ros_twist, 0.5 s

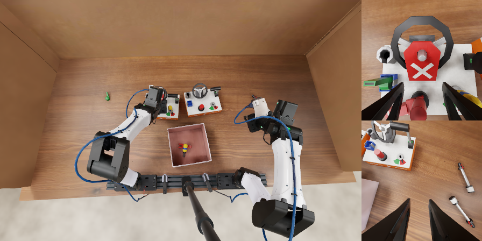R 274 -284 188, 54 16 -82, 29 -96 0, 30. L 391 141 84, 53 -4 -85, -8 -100 0, 59. Camera 31 33 899, 31 -1 -95, -2 -100 0

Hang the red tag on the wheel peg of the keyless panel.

right_twist: {linear: {x: 0.000, y: 0.000, z: 0.000}, angular: {x: 0.00, y: 0.00, z: 0.00}}
right_gripper: {position: 0.030}
left_twist: {linear: {x: 0.012, y: 0.000, z: -0.026}, angular: {x: 0.00, y: 0.00, z: 0.00}}
left_gripper: {position: 0.059}
